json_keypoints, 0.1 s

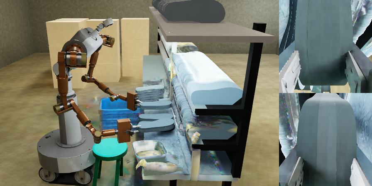R 413 -348 84, 92 39 -1, -1 -2 -100, 25. L 384 90 81, 81 -59 -1, 1 0 100, 26. Camera 575 -1838 892, -10 93 -34, 99 11 0
{"right": {"points": [302.8, -394.5, 86.0, 413.5, -347.4, 106.9, 413.1, -348.1, 61.6]}, "left": {"points": [286.6, 160.5, 83.1, 384.1, 90.2, 104.3, 383.5, 90.3, 58.7]}}

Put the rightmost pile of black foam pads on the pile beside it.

{"right": {"points": [295.8, -340.5, 85.2, 409.7, -302.5, 94.0, 409.5, -302.6, 74.0]}, "left": {"points": [299.5, 140.1, 83.5, 389.0, 59.9, 91.9, 388.8, 60.1, 71.9]}}
